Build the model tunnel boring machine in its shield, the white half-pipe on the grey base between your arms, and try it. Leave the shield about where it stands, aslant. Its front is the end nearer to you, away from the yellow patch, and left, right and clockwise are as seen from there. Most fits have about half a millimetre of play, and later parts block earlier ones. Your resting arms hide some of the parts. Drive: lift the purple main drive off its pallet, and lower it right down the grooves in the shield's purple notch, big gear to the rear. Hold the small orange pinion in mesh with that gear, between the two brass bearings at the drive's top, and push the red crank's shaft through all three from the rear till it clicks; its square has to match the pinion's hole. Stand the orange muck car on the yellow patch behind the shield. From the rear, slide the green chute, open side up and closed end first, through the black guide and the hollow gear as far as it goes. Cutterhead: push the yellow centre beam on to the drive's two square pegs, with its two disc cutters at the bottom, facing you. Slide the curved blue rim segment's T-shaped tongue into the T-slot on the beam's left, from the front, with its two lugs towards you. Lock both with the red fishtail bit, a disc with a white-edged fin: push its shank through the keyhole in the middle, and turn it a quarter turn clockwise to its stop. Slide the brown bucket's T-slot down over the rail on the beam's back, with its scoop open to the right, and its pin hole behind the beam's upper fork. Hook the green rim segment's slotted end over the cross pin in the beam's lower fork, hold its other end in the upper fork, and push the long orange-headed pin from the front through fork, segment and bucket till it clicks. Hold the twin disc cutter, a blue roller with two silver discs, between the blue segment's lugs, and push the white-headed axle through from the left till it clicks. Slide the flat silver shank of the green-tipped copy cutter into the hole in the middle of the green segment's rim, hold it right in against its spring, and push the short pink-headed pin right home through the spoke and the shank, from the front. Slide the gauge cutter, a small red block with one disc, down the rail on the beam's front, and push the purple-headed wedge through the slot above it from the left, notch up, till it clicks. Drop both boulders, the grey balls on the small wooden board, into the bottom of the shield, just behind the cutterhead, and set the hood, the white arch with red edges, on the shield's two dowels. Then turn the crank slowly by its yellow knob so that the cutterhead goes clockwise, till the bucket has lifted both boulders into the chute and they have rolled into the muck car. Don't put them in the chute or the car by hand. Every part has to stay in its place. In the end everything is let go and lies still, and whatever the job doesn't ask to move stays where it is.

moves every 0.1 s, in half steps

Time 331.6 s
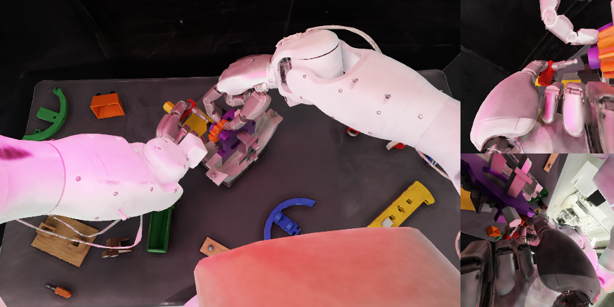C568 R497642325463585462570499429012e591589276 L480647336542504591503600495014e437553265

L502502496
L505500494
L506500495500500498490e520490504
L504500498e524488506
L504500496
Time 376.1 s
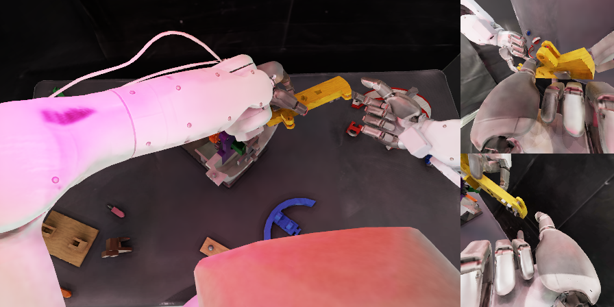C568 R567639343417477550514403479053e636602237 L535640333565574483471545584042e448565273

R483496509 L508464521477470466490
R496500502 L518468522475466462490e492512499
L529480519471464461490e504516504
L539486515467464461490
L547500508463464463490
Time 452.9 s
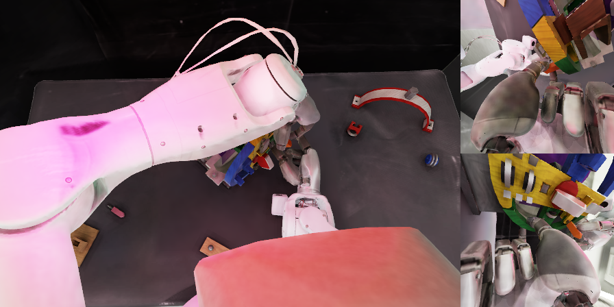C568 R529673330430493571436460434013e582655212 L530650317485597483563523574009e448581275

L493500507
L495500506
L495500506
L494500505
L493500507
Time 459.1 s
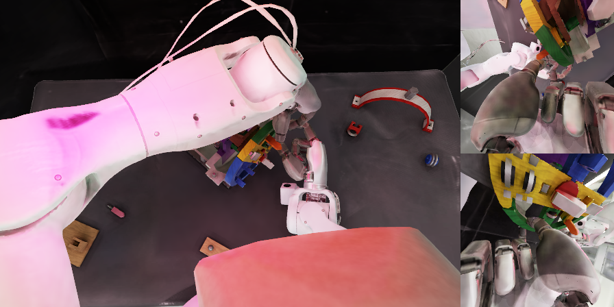C568 R530664332429492570430503429013e583655215 L529643320485598484563522575021e448576274

R500494500506500495490
R500494500506500495490
R500492500506500495490
R500492500507500493490
R500496500505500494490
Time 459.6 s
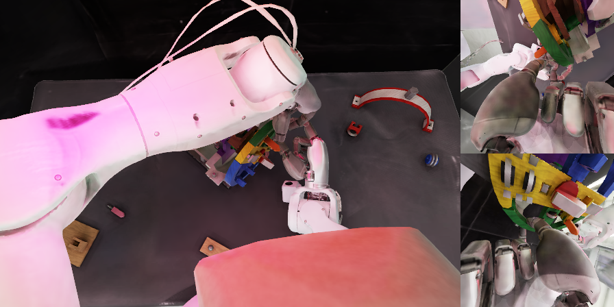C568 R530662332428492569430510429013e583655216 L529643320485598484563522575021e448576274

R500496500504500496490
R500494498504500496490e490502495
Re490502495
hold
hold
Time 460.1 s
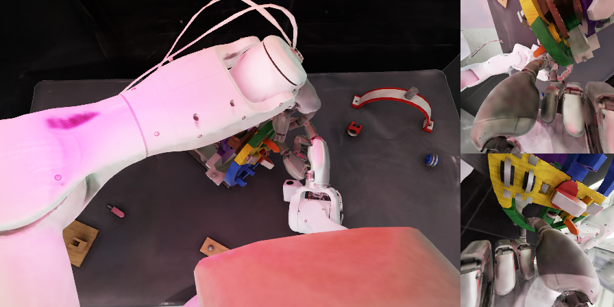C568 R530661332428492569431514429013e582655215 L529643320485598484563522575021e447576274

hold
R500500500500500500514 L485482491506502505500
L470464479511502509500
R500502500500500500512 L454458476517502512500
R502506498 L444456473521502512500
R513500489 L434466474521498514500
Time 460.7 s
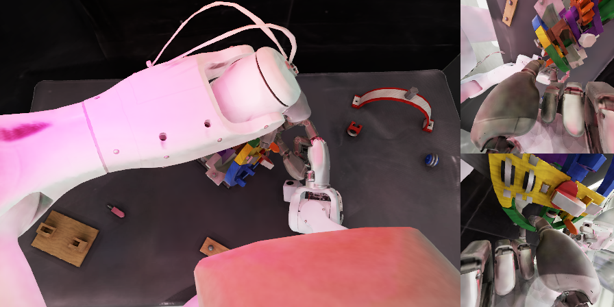C568 R531661331428492569431514429022e583655214 L518634313475597498562517576021e437569269

R524492480 L424474473521498516500e447456463
R537492465497494494500 L418492475521498518500e449458459
R544494452493486487500 L416506479521496518500
R548506438488476475500 L414526476519496518500
R548516428487468465500 L414536478517496517500
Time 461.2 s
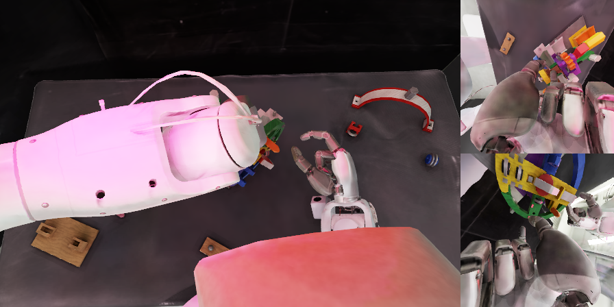C568 R541660319419506558443517419022e601649205 L496636306459590515557513581021e423564259

R551526420488462459500 L411546480515496517500e461498464
R550534414486460459500 L413554480513498515500e463500465
R550538412488460459500 L409562480513498515500
R550538414488460459500 L405570482513496513500
R550538414488460459500 L405576480511496511500
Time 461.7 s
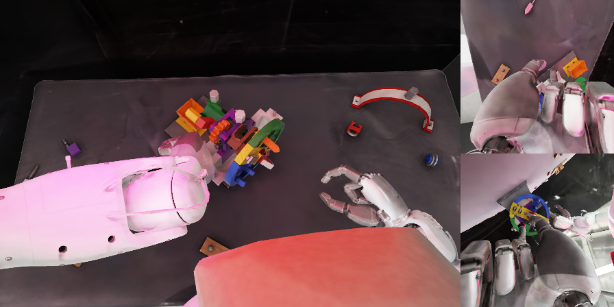C568 R554669295413544522486521403022e628628199 L471653301446580525553510584021e412568249

R548538414488458459500 L406578478509498511500
R548542414488458459500e562396527 L406580476509500509500
R548542414487460461500e549398534 L408582476509500507500
R545540418487462463500 L408582476508500503500
R541540423489466465500 L410580476508500501500
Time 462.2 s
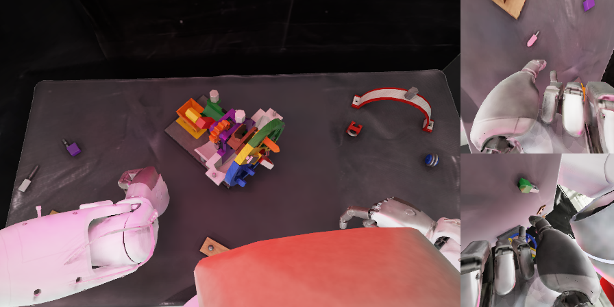C568 R566680272433573486528507404022e641605205 L446674296441574532553506584021e404575240

R531540440492474473500 L422572477508502499500
R522538454494480479500 L436566476506504499500
R508530477497490490500 L460552480
R500522496 L477544482502502498500
R498512500 L491522491
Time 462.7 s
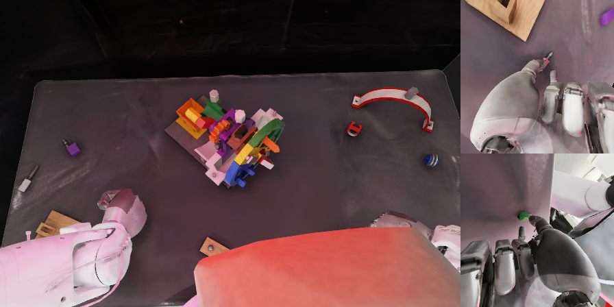C568 R569687264445580476539499408022e642603205 L433689291443573537555501584021e402580237

L498506496e505496510
Le505494510
hold
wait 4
R500502500 L500502500
R500506500 L500504500
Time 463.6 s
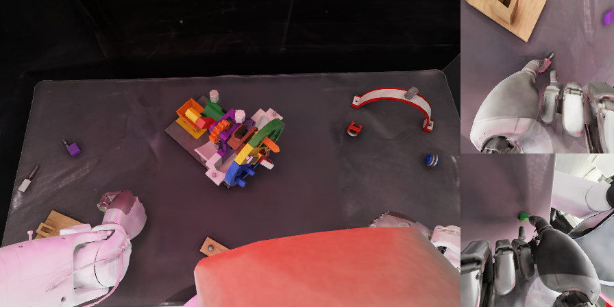C568 R569688264445580476539499408022e642604205 L433689291443573537555501583021e403580238

R498506500 L498504498
R498506500 L500504498
R498508500 L500504498
R498506500 L500504500
R498506500 L500504500e507496513
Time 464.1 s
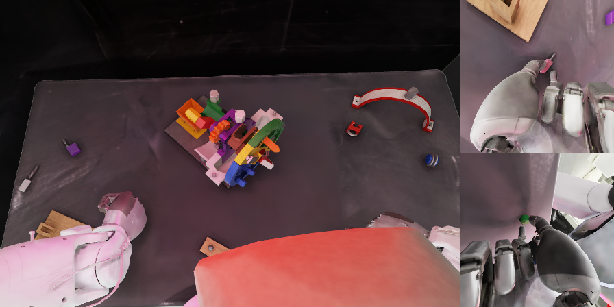C568 R569690264445580476539499408022e641606204 L433690290443574537555501583021e403580239

R498506500 L500504498e507496513
R498506500 L498504500
R498508500 L498504500
R498506500 L500504498
R498504500e501496508 L500504498
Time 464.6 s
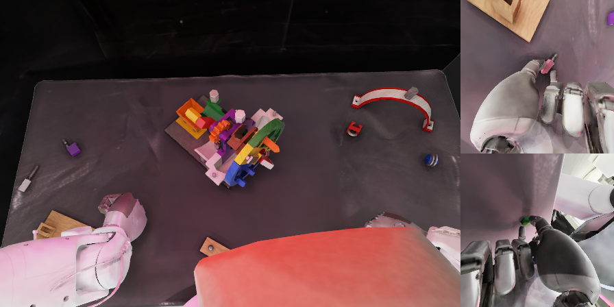C568 R568692264445580476539499408022e640608204 L433691290443573537555501583021e404580240

R500506500e501498508 L500504500
R500506502 L500504500
R498506500 L500504498
R500506500 L500504498
hold
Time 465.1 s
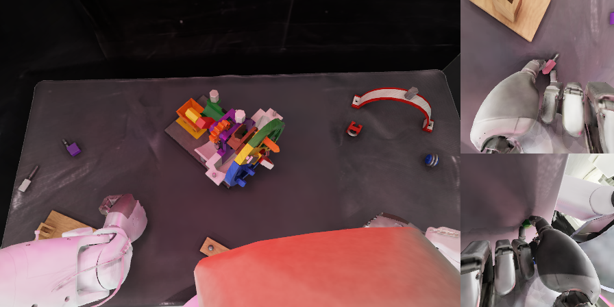C568 R568693265445580476539499408022e640609205 L433692289443573537555501583021e404581241

hold
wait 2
R498500498498500500493 L500502500498500500491
R498500498498500500493 L500502500498500500491
R498500500500502500491 L500502500500500500492
R498500500500502500494 L500504500500500500495
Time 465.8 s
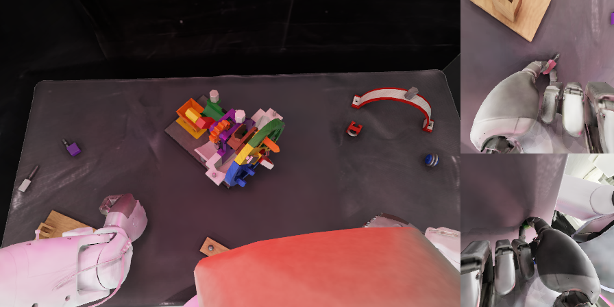C568 R568693264445580476539499408014e640609205 L433693289443574537555501583010e404581241

R498500498500500500495 L500502498500500500490
R498498498500500500495 L500502498500500500493
R498498498500500500495 L498502498500500500493
L498502498498500500493
hold
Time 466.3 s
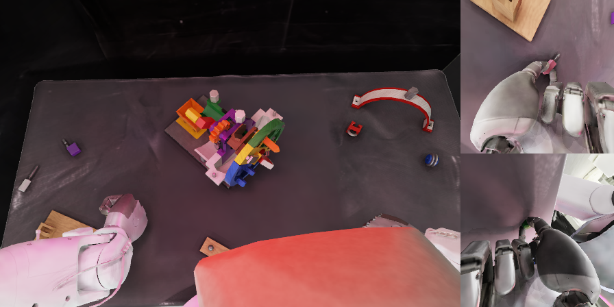C568 R568693264445580476539499408014e640609205 L433693289443574537555501583009e404581241

L500500500
hold
hold
hold
R497478510 L506480501498500502493
R496456522498502500490 L514460499496500504493
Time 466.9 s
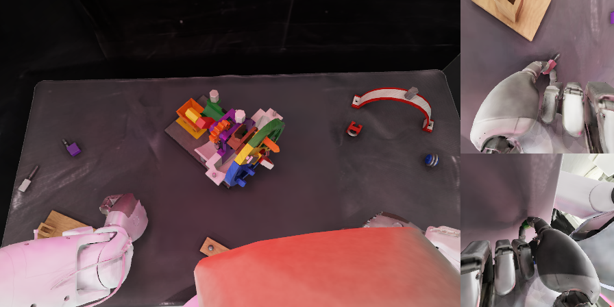C568 R567689265444579476538499408014e640608206 L434690289442574535555504583009e405579241

R489450557496504496490 L548450500489506509493
R482450587497506494490 L576446499481510516493
R479444607499508492490 L598446499477518516493
R478444619499508490490 L611448496475524514493
R475444622501504486490 L615450494475526510493
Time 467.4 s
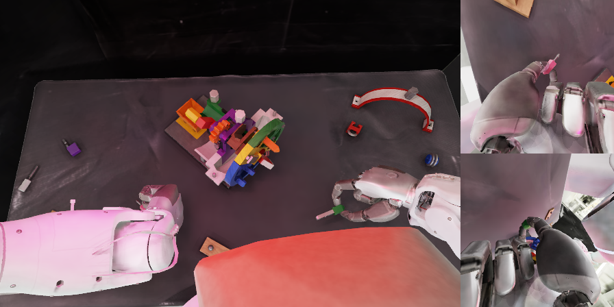C568 R563676291450583476532493406014e635617215 L457676288438573528565528571009e413571252

R474444618502502482490e460544587 L617452492477526508493
R474442616506498482490e459524601 L615454492482524504493
R472438616510492481490 L615454494484524499493
R468436612512486479490 L609458497488520495493
R467432608514482479490 L602460501492516495493e563476534
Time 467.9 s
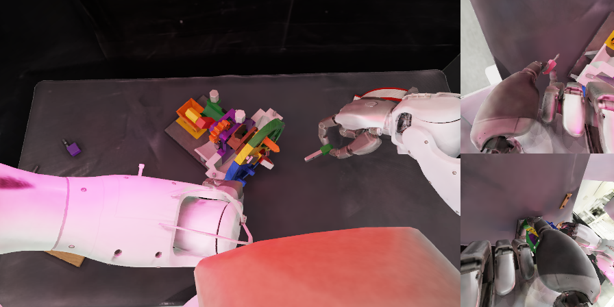C568 R556661322469593480537493407014e623622241 L488664286443577528577538551009e430565265

R463428601518476481490 L588466504497512494493e556480527
R460426593519472484490e457426601 L578472509501510492493
R460432571521468488490e467420581 L569476512501506490493
R459440553521466492490 L563478512503506490493
R461460533514470495490 L569478518507504487493
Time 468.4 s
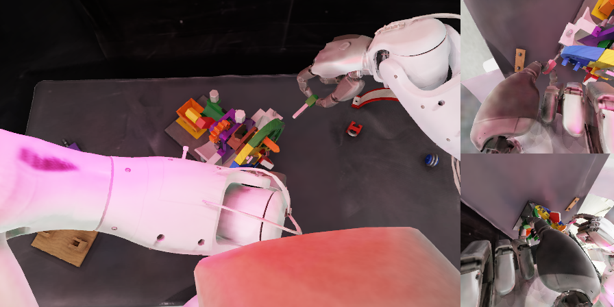C568 R545644341484598490561502421014e612607263 L507657289452582533583530546009e440563270

R464472519510472499490 L578476523512500483493
R473490506504480500490e492440523 L578480531516496481493
R480498496502486500490 L573484538520494480493
R485506493500494498490 L559490541522492480493
R489504493 L547494540522490482493
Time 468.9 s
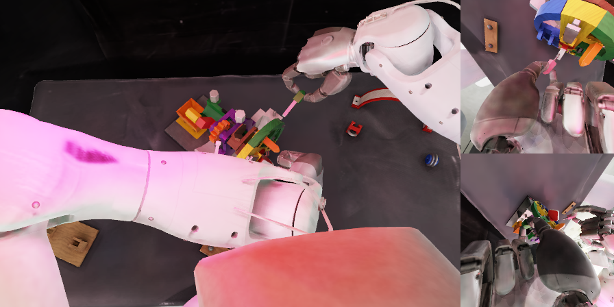C568 R539643342486599492571504430014e609598267 L526653298465582545584507554009e447570273

R495502494 L540496546526484482493
L536498551528482480493
Re504478502 L528502545525482484493
Re504474502 L519502536523484486493e480628494
R502498502 L513506533521482486493
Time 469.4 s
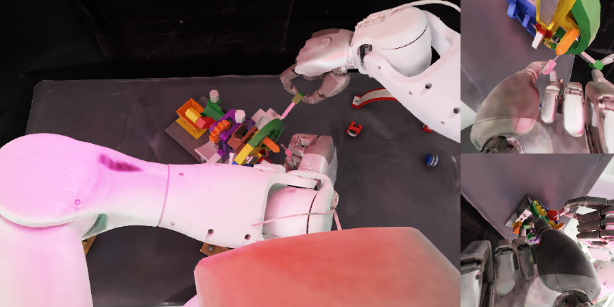C568 R539643341486599492571504430014e610596268 L534652310469574559574479564009e449590274

L507512533521478486493
L510508529521482488493
L508506525519482490493
Re502480502 L505502514510490495493
Re502482502 L502504500
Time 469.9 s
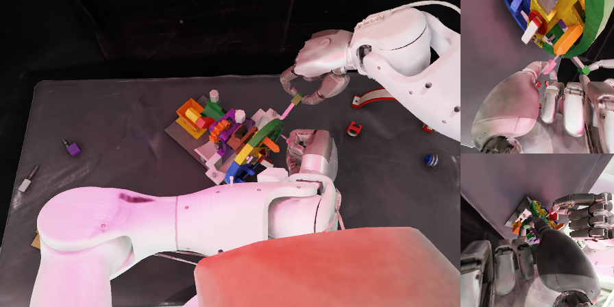C568 R538643341486599491571504430014e610594268 L535654316467568565562464570009e450615266

hold
hold
hold
hold
hold
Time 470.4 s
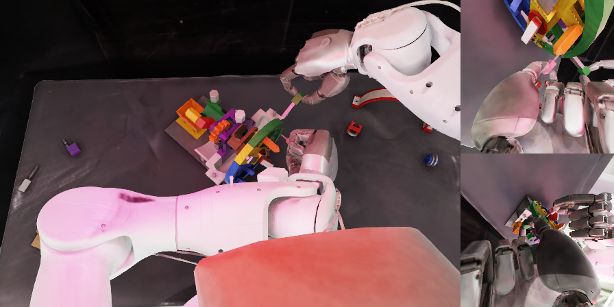C568 R539643341486599491571504430014e610593268 L535654316467568565562464570009e450615266

hold
hold
R500500498
R498500496498502500490
R496500496
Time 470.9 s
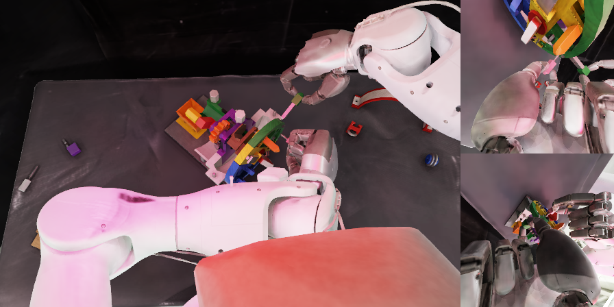C568 R538643341486599491571504430014e610593268 L535654316467568565562464569009e450615266

R496502496
R498504498
R498504496e502484500
R496504496e502482500
R496502498
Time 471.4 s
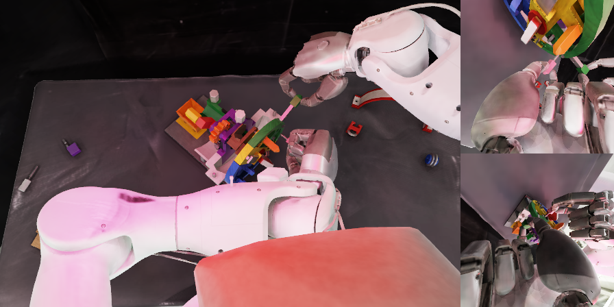C568 R538644340486599491571503429014e610591268 L535654316467568565562464569009e450615266

R494504495
R495504494
R497504494
R498504496
R496504496
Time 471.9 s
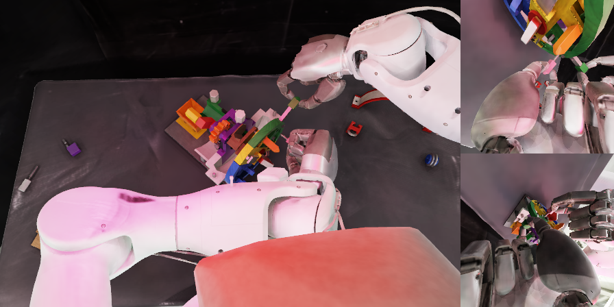C568 R537644339486599491571504429014e610591268 L535654316467568565562464569009e450615266

R495504494e502486500
R495504494e502484500
R496502496
R494504495
R494504495
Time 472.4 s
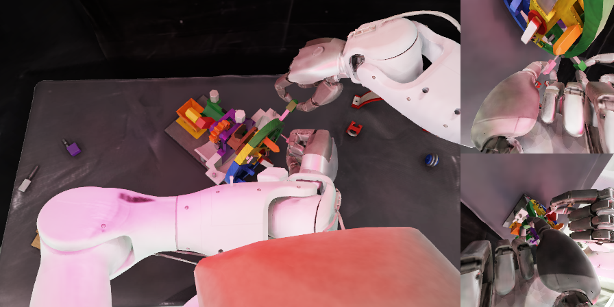C568 R536645338486599491571503429014e611590268 L535654316467568565562464569009e450615266

R496504496
R497504494
R495504494
R494504495
R496504496e500488500
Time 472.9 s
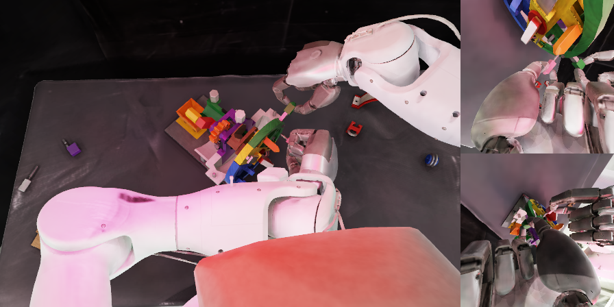C568 R535646337486599491571503429014e611590268 L535654316467568565562464569009e450615266

R495504494e500488500
R496502496
R496504496
R494504495
R495504494
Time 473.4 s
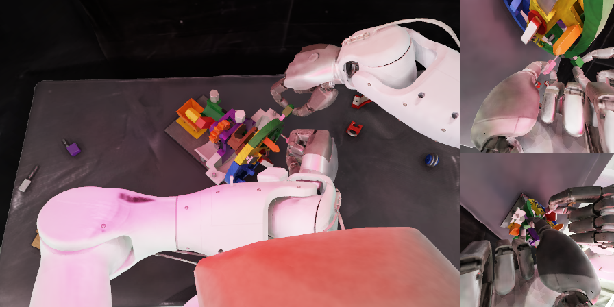C568 R534647336486599491571503429014e611589268 L535654316467568565562464569009e450615266

R495504494
R495506494
R495506494
R495504494
R495504494e500490500
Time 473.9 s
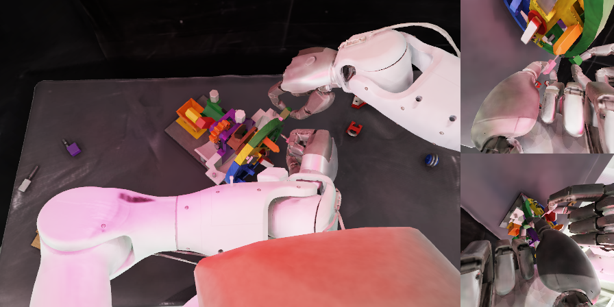C568 R532648335486599491571503429014e611589268 L535654316467568565562464569009e450615266

R495504494e500490500
R494504495
R497504494
R498502496
hold
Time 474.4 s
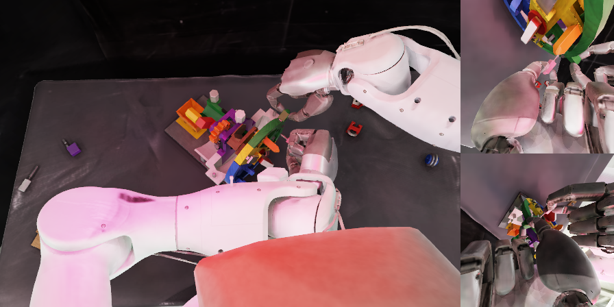C568 R532649334486599491571504429014e611588268 L535654316467568565562463569009e450614267

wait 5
L498500502
L496500504498502502493
L496500504e497476512
L496500504498502504493e499470516
L494498505496502504493
L496498504
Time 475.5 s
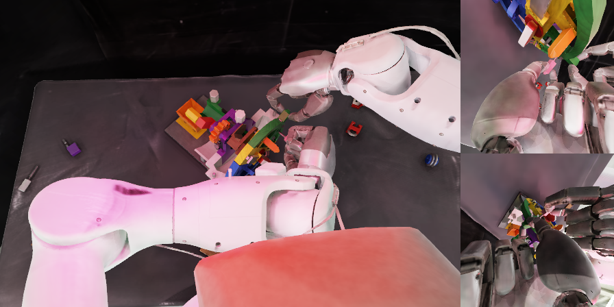C568 R532649334486599491571503429014e611588268 L534654318466569564564467569009e449610269

L498500502
Le499488506
L498502502e499486506
hold
L498500502
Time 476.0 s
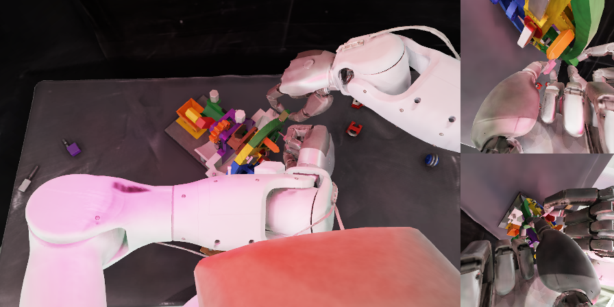C568 R532649334486599491571503429014e611588268 L534654318466569564564467569009e449609269

L496500502
L496500504
L498502504
L496502502
L496500502
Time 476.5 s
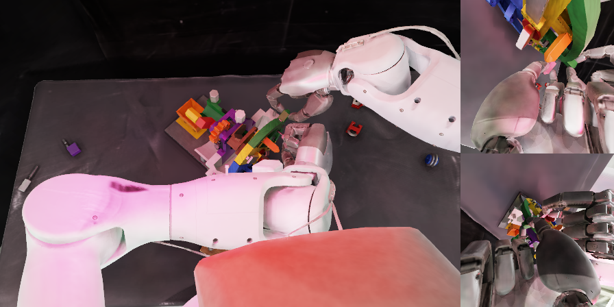C568 R532649334486599491571503429014e611588268 L533654319466569564564467569009e448608269

L496500504
L496502504
L496502504e498488504
L496500502e499486506
L496500502
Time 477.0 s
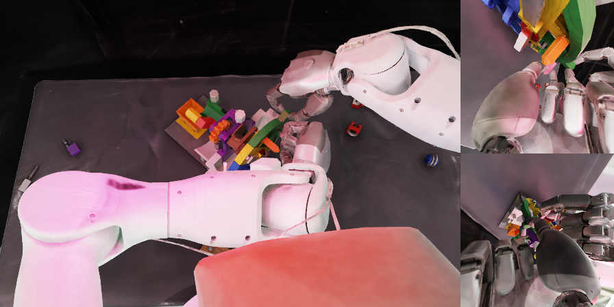C568 R532649334486599491571503429014e611588268 L532654320466569564564467569009e448607270

L498502502
L496500504
L494500505
L494502505
L496502504
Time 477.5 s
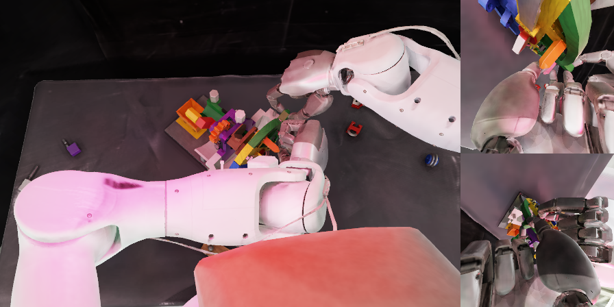C568 R532649334486599491571503429014e611588268 L531654321466569564564467569009e447606270

L496500504e498486504
L496500504e497484506
L496500504
L496500504
L496500504
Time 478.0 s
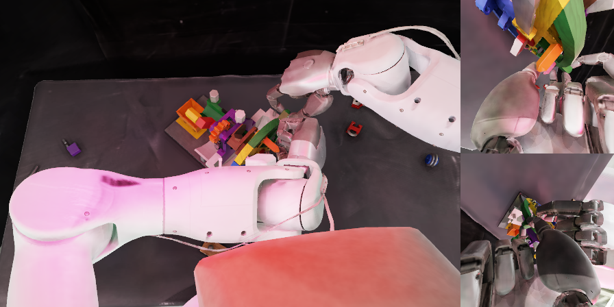C568 R532649334486599491571504429014e611588268 L530654322466569564564467569009e446604270

L496500502
hold
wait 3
R500500500500500500514
hold
R502500500500500500511
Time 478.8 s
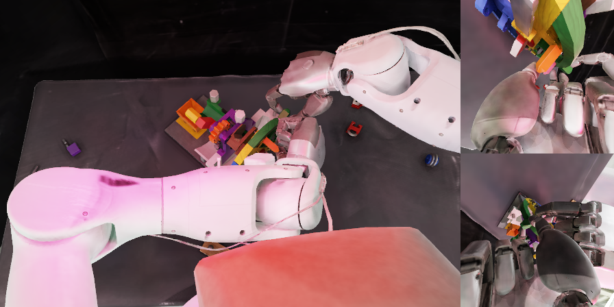C568 R532649333486599490571503430022e611588268 L530654322466569564564467569009e446604270

R504498504
R504476504
R502456502
R510454505489510515500 L500502500500500500509
R516458505473520528500
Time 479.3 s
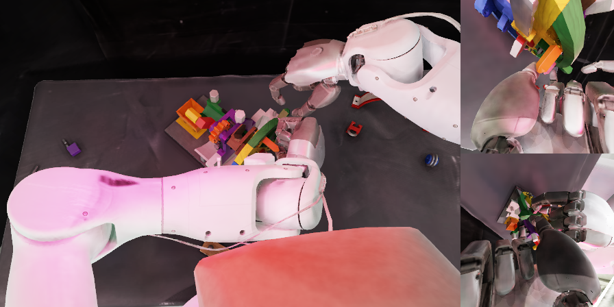C568 R533640334477596484567504426024e612587267 L530654322466569564564467569009e446604270

R522478506465526535500 L500500500500500500514
R522492506460528541500 L498498500500500500513
R526504504458528543500 L509500489
R526506506458528545500 L522500478
R528510504456530546500 L529484468492502495500
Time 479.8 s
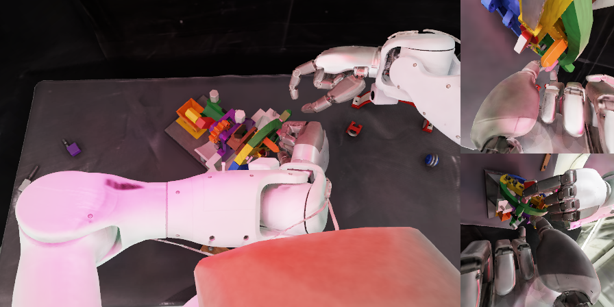C568 R538639335436567463545494411024e616597263 L532653319466570563564468570016e446606269

R526512504456530546500 L527466466487504489500
R528514504456532546500 L502450480483500483500
R526514504454532548500 L476442494480496480500
R526520504453530550500 L457446504483494483500
R526522502453528550500 L449454506485492483500
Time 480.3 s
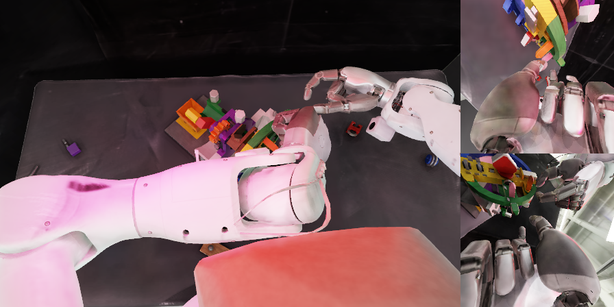C568 R545642336406511469527470408024e618610256 L528640315477583550557470576016e438604267

R526524502451528550506 L439462509488490481500
R526524502451528550506 L435468510488490481500
R528524502453526550511 L423478511487486483500
R532526503453526552509 L414482515490484481500
R532526503453524552500 L402492518488480479507
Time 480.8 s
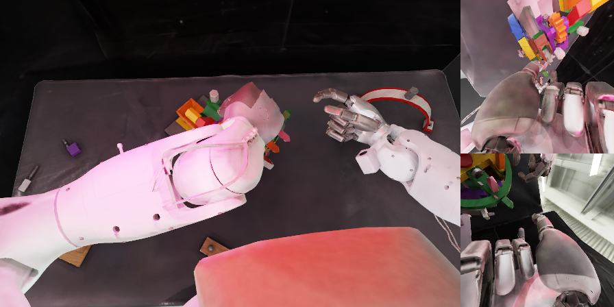C568 R552648337411455501527444422037e619621248 L508633318488592537541470586018e420601256

R532526503453524552500 L392498519488476479507
R532524505455524554500e499538460 L394506519490476481506
R532524505455524554500e497534462 L404510516491478483500
R530526503457522554500 L421512513493482487500
R530524505459522553500 L431512510495484490500
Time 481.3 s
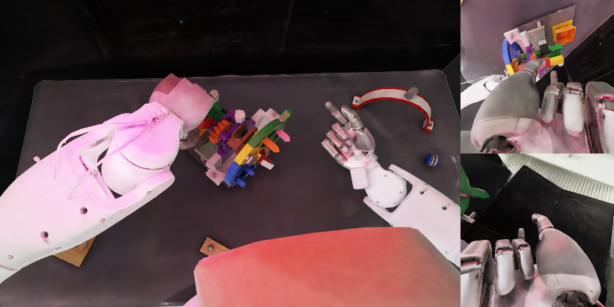C568 R561654339449426544545433441037e619629238 L483635322496596528519474595024e406597241

R528524504459520553500 L437514509495486488510
R526526502461518553500 L437516511495486488510
R526528502459520555500 L419526511493480485506
R524530502459520557500 L405536512491476483500
R526532502459518559500 L392546513491472483500
